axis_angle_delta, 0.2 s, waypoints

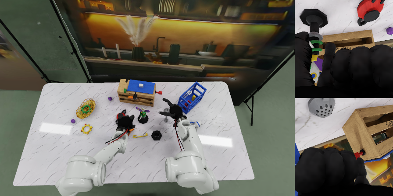R 469 -191 111, 28 90 -32, -94 32 8, 93, tips -48 -89 191, -42 -211 198, 10 -130 121, 20 -128 110, 29 -125 98. L 370 37 122, 16 -42 -90, 97 23 6, 37, tips -47 135 183, -45 190 185, -16 137 116, -2 136 108, 9 134 100. Camera -108 -41 1298, 50 -2 -87, -4 -100 0

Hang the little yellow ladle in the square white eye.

left position: -3.9 -3.7 -2.9; rotation: 0.91 0.29 -0.28 12.5; gripper: 2.2; thumb: 0.6 0.6 -0.1; index: 0.5 -0.6 -0.1
